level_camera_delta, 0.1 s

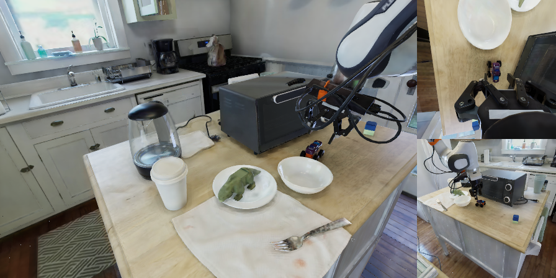R 316 326 575, -15 98 14, -68 -20 71, 61. Camera 413, -4 47 88, 100 8 0

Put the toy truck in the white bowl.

R493538514500500500499
